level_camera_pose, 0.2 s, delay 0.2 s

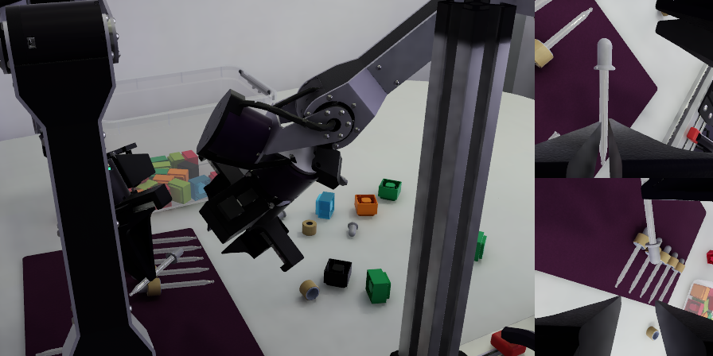R -57 419 663, -48 77 42, -60 -64 48, 29. L -141 433 604, 43 88 -21, 79 -48 -37, 5. Camera 518, 0 46 89, 100 0 0
R486605416452577542440436548029 L465608401543588479579452463005

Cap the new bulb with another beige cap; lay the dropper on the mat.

R496604417469589534447454571030 L465608401543588479579452463000
